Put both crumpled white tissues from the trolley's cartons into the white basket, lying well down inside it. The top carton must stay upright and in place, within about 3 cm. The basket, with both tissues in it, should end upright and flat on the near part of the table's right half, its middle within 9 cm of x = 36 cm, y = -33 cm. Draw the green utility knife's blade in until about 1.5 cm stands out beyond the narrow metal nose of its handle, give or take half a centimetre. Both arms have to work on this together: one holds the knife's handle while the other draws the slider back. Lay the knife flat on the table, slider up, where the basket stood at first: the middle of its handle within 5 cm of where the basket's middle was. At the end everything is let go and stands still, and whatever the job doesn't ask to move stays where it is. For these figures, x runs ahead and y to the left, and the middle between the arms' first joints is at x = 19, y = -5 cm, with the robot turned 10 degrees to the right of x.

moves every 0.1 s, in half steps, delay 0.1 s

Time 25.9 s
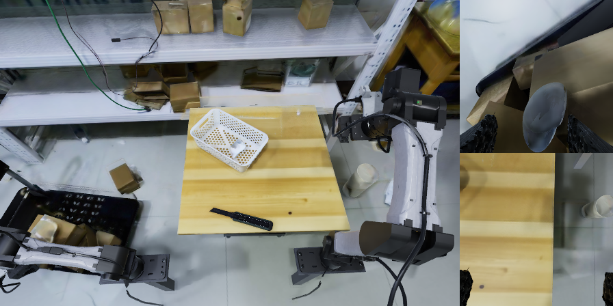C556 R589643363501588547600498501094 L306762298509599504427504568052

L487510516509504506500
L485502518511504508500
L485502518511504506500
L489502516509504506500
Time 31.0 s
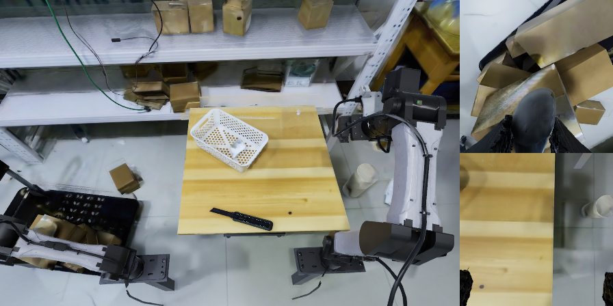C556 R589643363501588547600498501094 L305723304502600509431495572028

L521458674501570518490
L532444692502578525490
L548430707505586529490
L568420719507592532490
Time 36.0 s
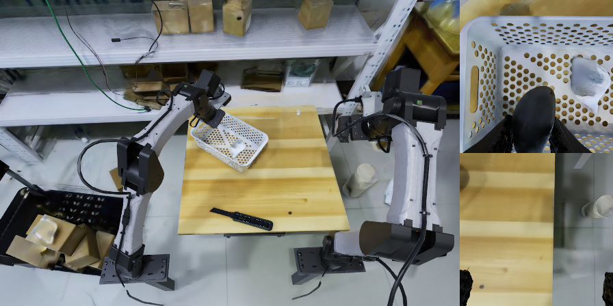C556 R589643363501588547600498501094 L488682409521590538581505442028

L510602514488502508490
L508602514488502508490
L506608513488502508490
L504620511486502510490
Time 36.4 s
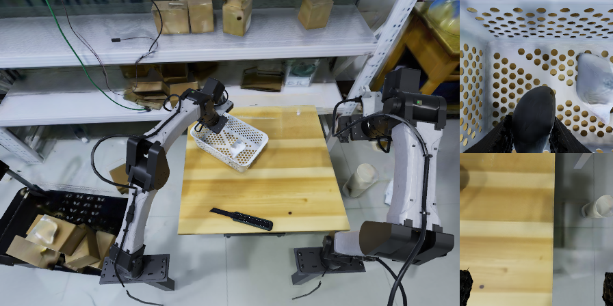C556 R589643363501588547600498501094 L489693411519592533581505442028

L503618507486502510490
L501602504488502510490
L500588502488502508490
L498566502493502507490
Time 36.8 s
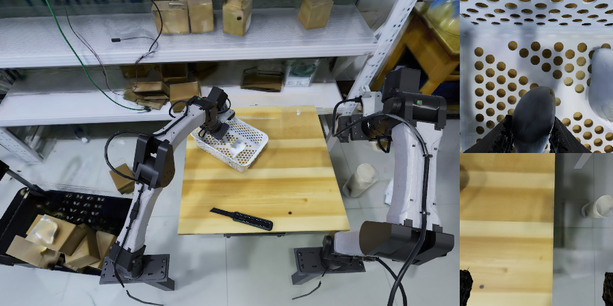C556 R589643363501588547600498501094 L490706411516595528581504441028

L498548502495502505490
L500536502495502505490
L498538500495502505490
L496538499495502505517
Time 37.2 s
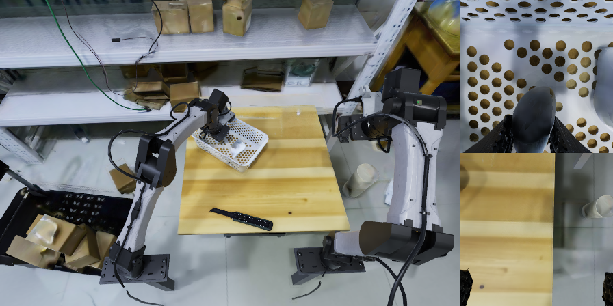C556 R589643363501588547600498501094 L490708412516595528581504441028

L496536499495502505517
L498532500495500505513
L498522500
L500504502
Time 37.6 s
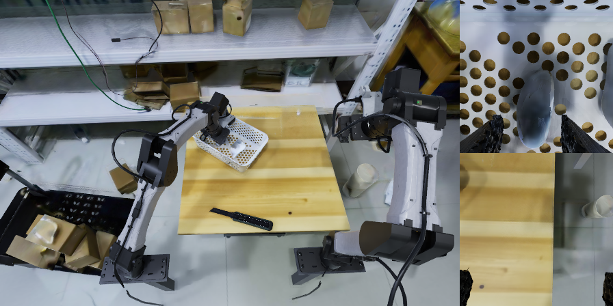C556 R589643363501588547600498501094 L489713411514596525580504441043

L501488504
L502458502507500497500
L500438500509500495500
L499412496511500494500
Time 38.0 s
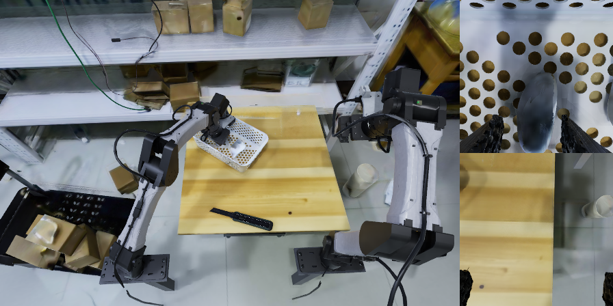C556 R589643363501588547600498501094 L489714412513596525580505441044

L499382494514500492500
L497358491518500491500
L497354469518506487513
L498362451517512485513
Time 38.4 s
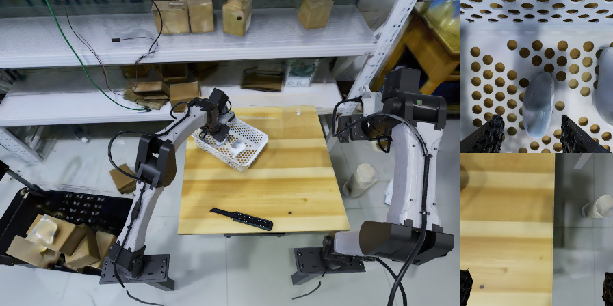C556 R589643363501588547600498501094 L490705412515594530581505441046

L497398449512512488507
L508428442511524482500
L518454432508534475500
R481512505500506502462 L519464410507544473500
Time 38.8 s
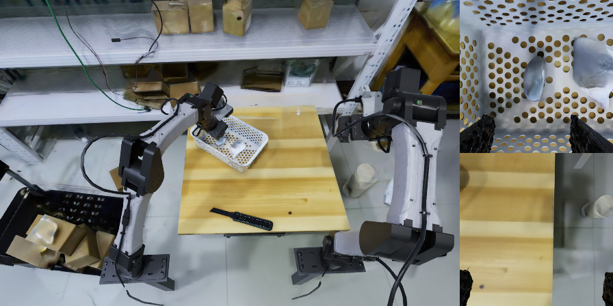C556 R589643363501588547600498501094 L488693404520592533577506436056

R462522510497510506462 L527450411510548467500
R464522510497512506480 L530440440514538468500
R459526513499520506500 L531440447516536468500
R454532519501526506500 L530448442514536468500
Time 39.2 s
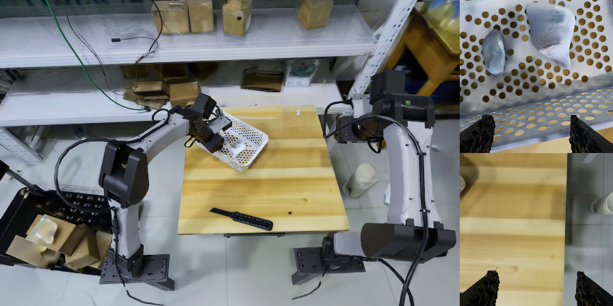C556 R584645363498590545600501501057 L488693392531591527565500424056

R444538521499528506500 L524460431509536471500
R441536524501532508500 L525458427509536471500
R442534529503536509500 L527454427509538469500
R444542531501538508500 L525456425509538469500
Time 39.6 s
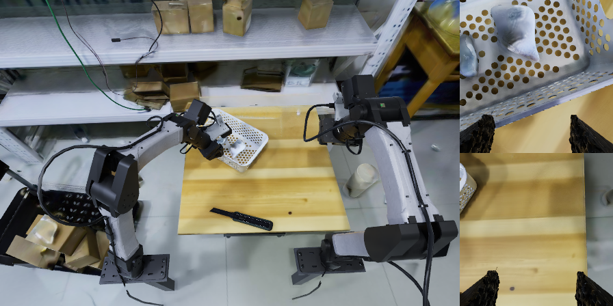C556 R572652365498591542600505493057 L490692383543587523552496415056

R442548533499538508500 L527458423509538469500
R439550534497540508500 L526462421509538469500
R439548534499538508500 L525466423509538469500
R439548534499538508500 L523468423507540469500
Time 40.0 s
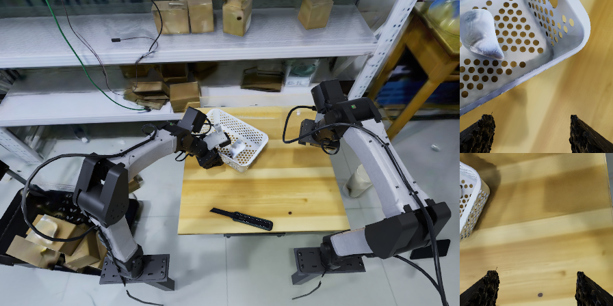C556 R560658368498592539598510480057 L491690373554583516538493408056

R440550532499538508500 L523470423507540469500
R438550530499536508500 L524472421507540469500
R436552530497536508500 L522476417507540469500
R436554530497536508500 L521478412507540469500
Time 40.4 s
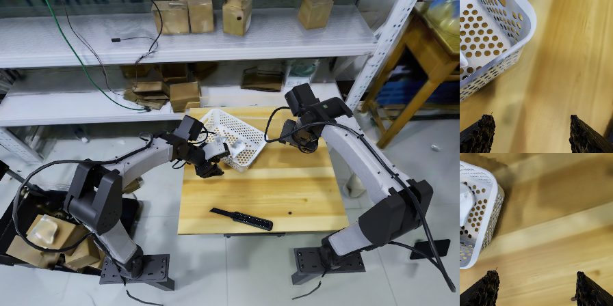C556 R549665371498593536594514468057 L492691363562578508523492403056

R436552530497536508500 L521480412507538469500
R434546531499534508500 L520486408507540469500
R430540533501534508500 L520490404506542466500
R435530534505532509500 L519492410505540468500
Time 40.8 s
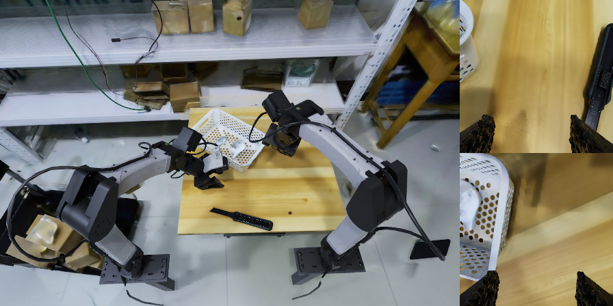C556 R538675373499595531588515455056 L494694352568573498506492401056

R448522532505528507500 L516492416505536468500
R463514526505524505500 L517490424505532470500
R474508524506520503500 L514488429505530470500
R478508521506516501500 L512486439505526472500
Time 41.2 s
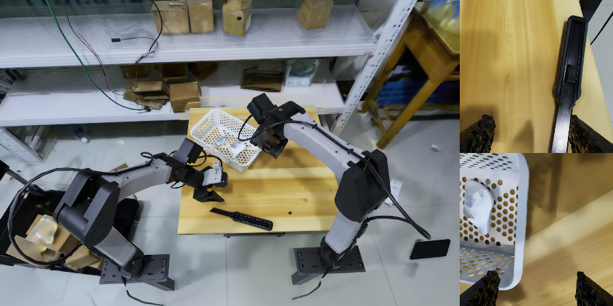C556 R530679376498595530582519446056 L495698341572568488490492401056

R483508517504512499500 L511484449504522474500
R489504516505508497500 L508482455504518478500
R496502513505506497500 L507480459502516478500
R498500512505506497500 L507480459499516480500
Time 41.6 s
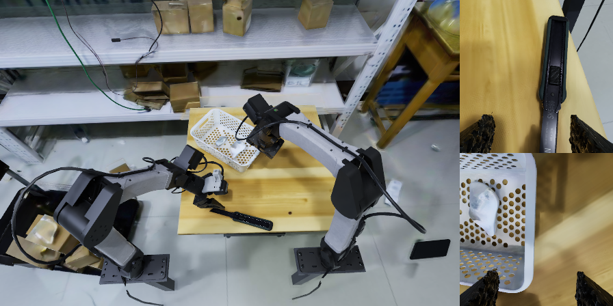C556 R527680377498595530579520442056 L496700337574565483482495402056

R500500512505504495500 L505482458499516482500
R500500510505504495500 L505484458499514482500
R498500510503502496500 L503488456497514483500
R499500506 L500486462497512483500
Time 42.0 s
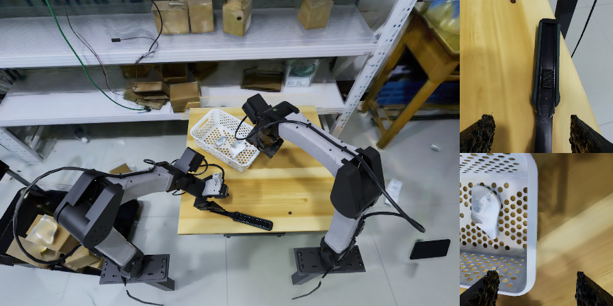C556 R527680377499595531578520441056 L497701334575563481477497403056

R499500504 L501480468496510485500
L501480472496508485500
L500480474494506487500
L500480474494506487500
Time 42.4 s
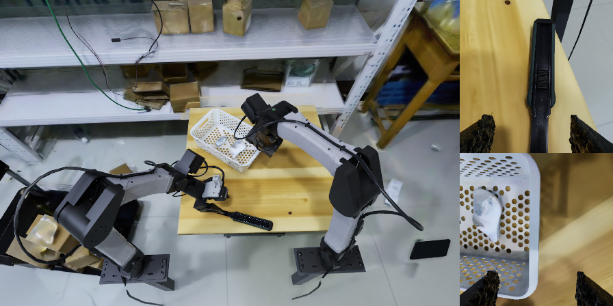C556 R527680378500595532578520441056 L497701333576562480476498403056

L498480473494506487500
L500480476496506489500
L502482486497504491500
L503488492499502494500
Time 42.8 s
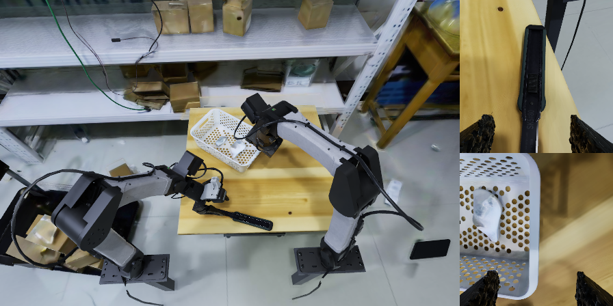C556 R527680378500595532578520441056 L497699331578559477474497404056

L501498496
hold
hold
hold
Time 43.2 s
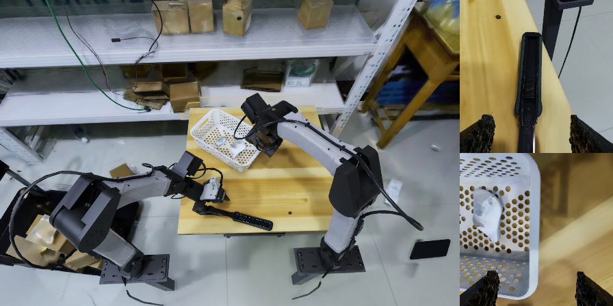C556 R527680378500595532578520441056 L497698330579557476473497404056

hold
R501520506 L514522498
R500542514 L529542497500502502500
R498568526 L541562495
R501590533 L547580500497500506500
R501588529 L538578504497496506500
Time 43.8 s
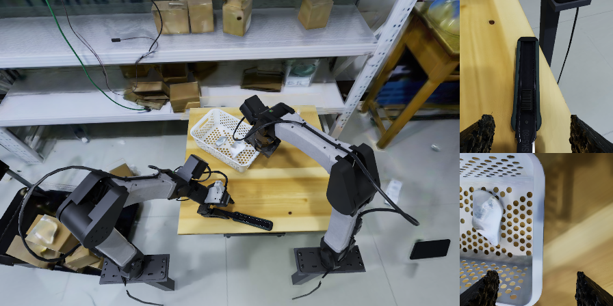C556 R526685380500595532578520441056 L502702328579555473468499405056

R503580531 L533572512499494506500
R504570533 L528564515501492504500
R504552527 L520552516501490506500
R505548519 L510548512501490506500
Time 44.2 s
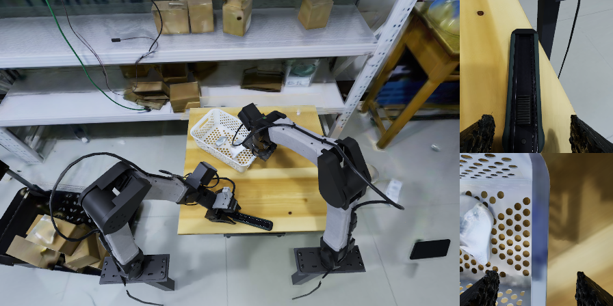C556 R525696384501595531578519441056 L507710326579555471467498406056

R506542515 L504546513501492508500
R507534509 L500542512501492508500
R510530504 L498538510498492510500
R510522500 L496532510498492510500
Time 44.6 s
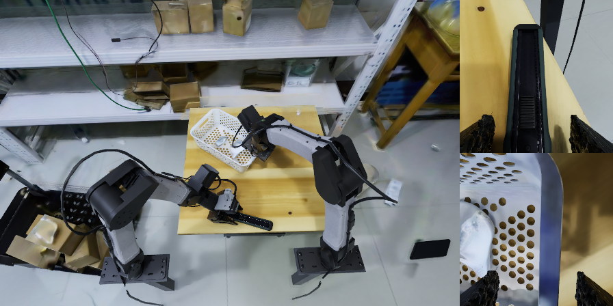C556 R525700386500594533578520441056 L508713327579554473468499405056

R513520498 L497530508498492510500
R513520496 L495532507496494510500
R513520496 L495532505496494511500
R509516495496500499460 L495528503496494510460
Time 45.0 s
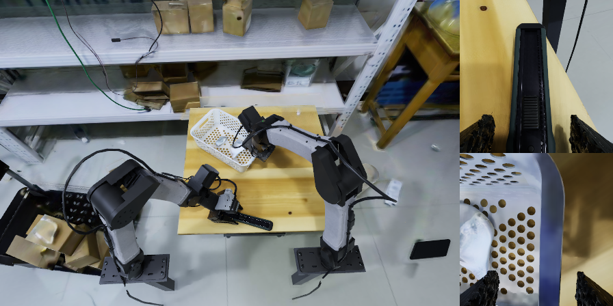C556 R525701387500594533578521441056 L508713327580554474468500405056

R502506498498500500460 L497516506499496506460
R498502500500500500462 L499506504500498502462
R498502498500500500483 L498506502500498502467
R500502498500500500489 L498504502500498502467
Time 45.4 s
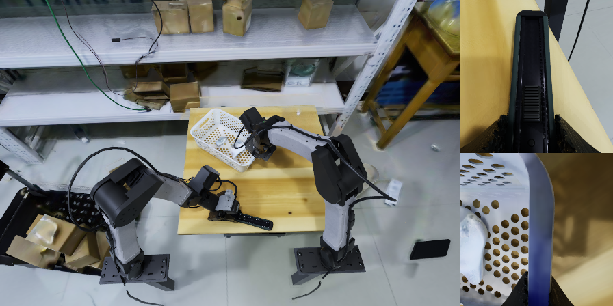C556 R526702387500595532578520441011 L508716328579556474470498405034

R500502498500500500490 L498504502500498502467
R500502498500500500490 L498504502
R500492498 L498492500
R500480498 L498480500
R500466498 L498462500
R500450498 L498446500
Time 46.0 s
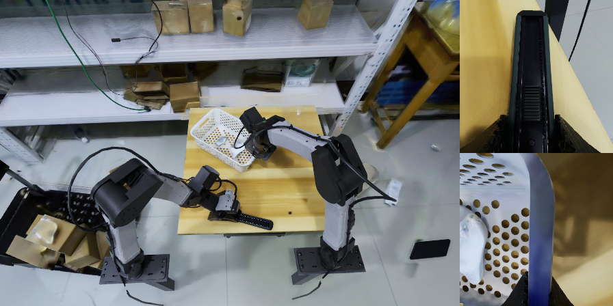C556 R526702387500595532578520441011 L508716328579556475471498404034

R498450500 L500446502
R498454502 L504452503
R497460504 L508456503501504494490
R495460505 L511456504503504492490
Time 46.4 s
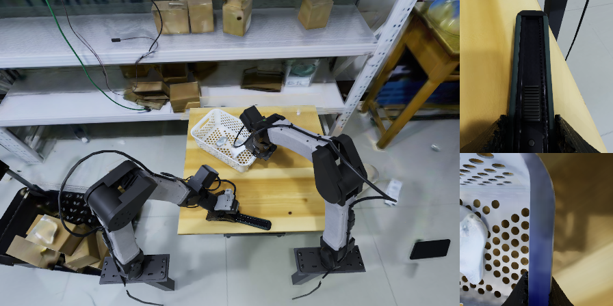C556 R526701386501595531579518441011 L506715327576560475472495404034

R495460505 L511456504503504492490
R495460505 L511460504504504490490
R495464505 L510470504503504492490
R495470507506500503490 L506484499501504494490
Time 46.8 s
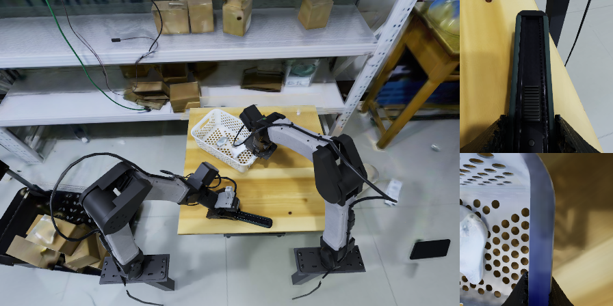C556 R527700386502596530579517441011 L507711328577559476472496404034

R495476505506500503490 L503492496
R497478506506500503490 L503494494
R497482504506500503490 L503494496
R497484504 L502496498
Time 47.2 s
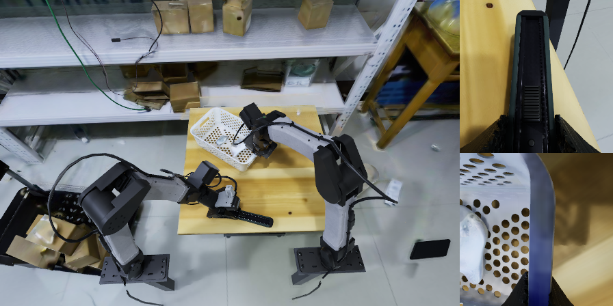C556 R526698386501595530579517441011 L507710328577558475472496404034

R497490504
R499496504
R499502504
R499502504
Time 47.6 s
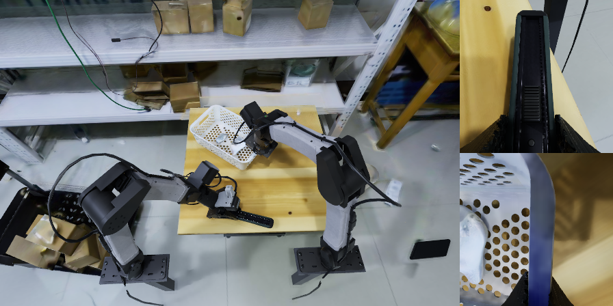C556 R526696386500595531579519441011 L508710328578557474471496404034

R499502504
R499502504
R500502502
R500502502
R499502504
R500502502
hold
R522502502500496500490 L477500514502498500490
R547504500500490500490 L455500525502496500490
R574504496500484500490 L431500533500494500490
R591504491498480502490 L413504534496494501490
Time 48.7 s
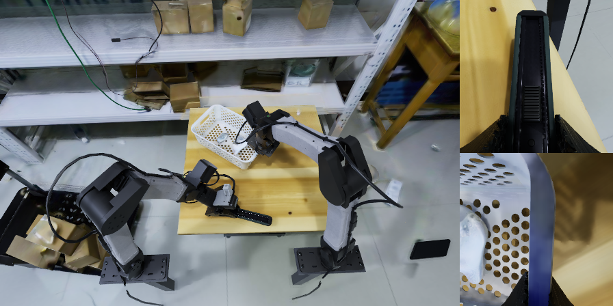C556 R530696387500595532580519443011 L505709331579557477472500404034

R585504490498476502490 L409508523493496505490
R577506487499472504490 L408512515491498505490
R572510482497468504490 L412508513491500505490
R573510478497466504490 L414504518491500503490
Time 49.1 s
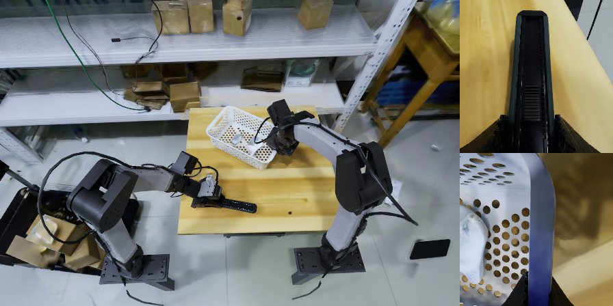C556 R546695386499595532583519448011 L492709340580557483478502402034

R543508483497474504490 L442502504489502502490
R542508479497472504490 L443508500486502502490
R545510473497468506490 L437516503481500503490
R559514463495466507490 L427518514479496503490
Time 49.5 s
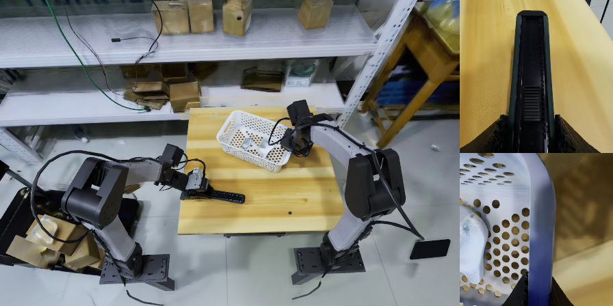C556 R557695384496594533589518457011 L483706347581557487480507402034

R572512458497470506490 L420522527479492503490
R567512453497470506490 L427522522477494502490
R556512447497468508490 L435520523475496502490
R549512439497468508490 L448518530474496500490
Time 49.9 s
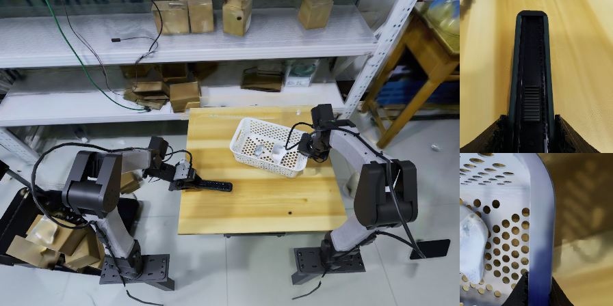C556 R571695380494594532592517466011 L471706358581558494486509401034

R545514428494468509490 L457520535474496500490
R540516420492466509490 L468520535472496499490
R533518412490466509490 L488522536472494499490
R527520403488466510490 L507522540470494499490
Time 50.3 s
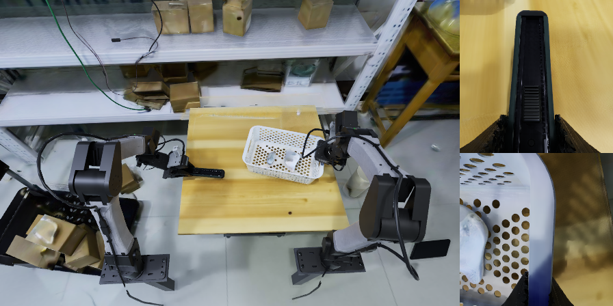C556 R583694373492594534595517475011 L465706371581558497489511401034

R520522396486466512490 L519524542470492499490
R514522397485466514490 L533526542466490498490
R509524400485468514490 L551528535466490498490
R505526401485468516490 L561530535466490498490
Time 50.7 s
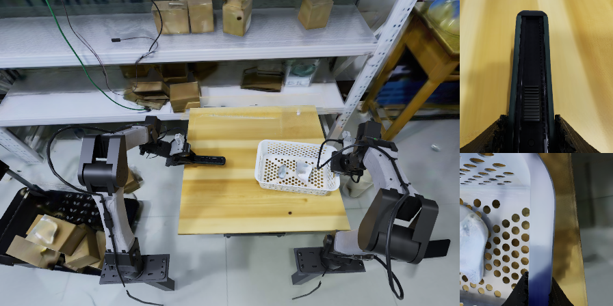C556 R591694363492594534598514484011 L466705383582558500491513401034

R492536415487472518490 L564532541470490499490
R479544432486476520490 L561534549472488497490
R469550446488480520490 L558534553474486500490
R466538460490486521490 L537536531476488500490
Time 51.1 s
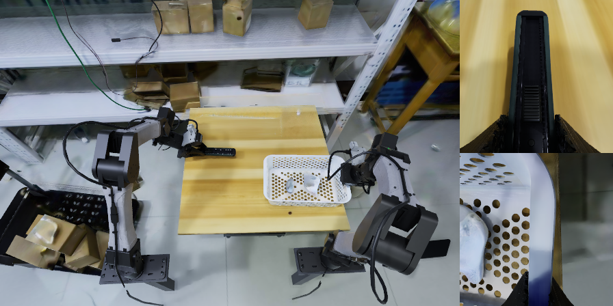C556 R597697353490595531599513494011 L477705393582557499493508401034

R469536468491490519490 L539540533476490500490
R474534475491492515490 L542544540475488502490
R473536477491494515490 L545548544477490502490
R477534478492494513490 L538568527477492504490
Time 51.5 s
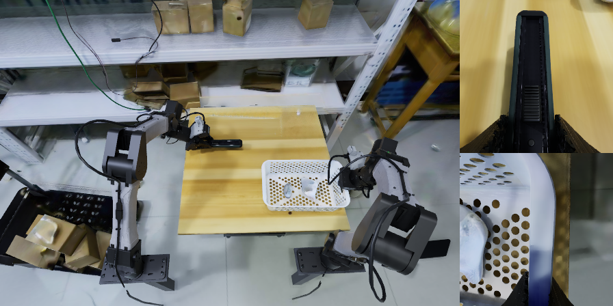C556 R596699351486595529599516497011 L484704401583556501497507400034

R479530480492496511490 L526586515479492505490
R481528481492496511490 L511594504479492506490
R483526481492496511490 L502594498481492507490
R483524481490496510534 L499574496483494505490
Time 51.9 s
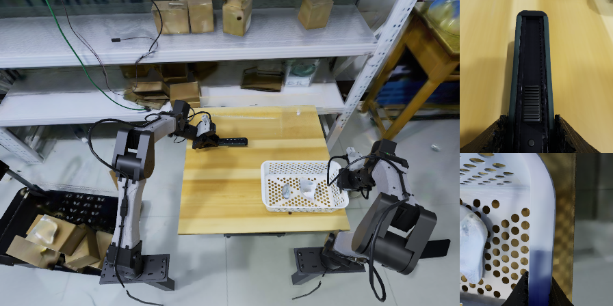C556 R595700351484594530599517498011 L488709405584555501498504400034

R483524481490496510534 L499560494485496506490
R485522481490498509525 L497556491485496506490
R486518485492498509500 L498558489483496507490
R490512490495500507500 L498556489483496507490
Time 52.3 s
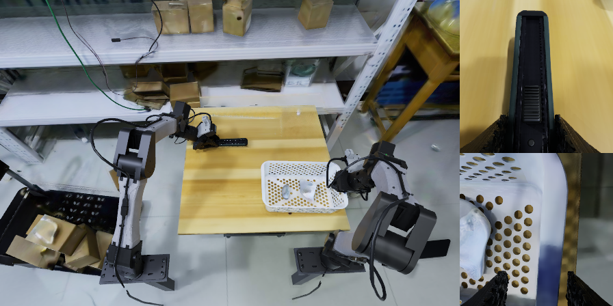C556 R594702349483595528598518499044 L489710406584555501499504400034

R493506495497500506500 L498556489483496507490
R494502497 L498550489485496506490
R496500497 L497530491491498505490
R502474490 L501510496
